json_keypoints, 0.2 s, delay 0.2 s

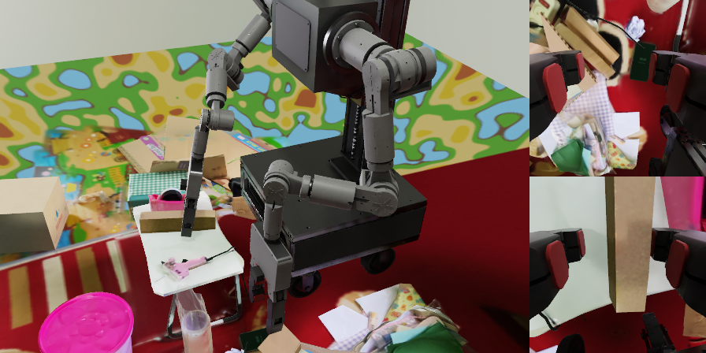R 516 -135 245, 20 -6 -98, -31 -95 0, 106. L 410 396 270, 6 0 -100, -1 -100 0, 106. Base. Camera 773 1306 1435, -31 -77 -56, -93 37 0
{"right": {"points": [492.3, -127.8, 361.9, 535.6, -75.5, 244.6, 496.8, -195.3, 244.5]}, "left": {"points": [402.1, 396.3, 390.0, 409.0, 332.7, 270.5, 410.7, 458.7, 270.0]}, "base": [0.0, 0.0, 0.000]}

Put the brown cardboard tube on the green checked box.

{"right": {"points": [489.0, -128.4, 354.0, 531.1, -76.4, 236.2, 492.4, -196.3, 236.8]}, "left": {"points": [402.1, 396.3, 389.8, 408.9, 332.6, 270.4, 410.6, 458.6, 269.8]}, "base": [0.0, 0.0, 0.001]}
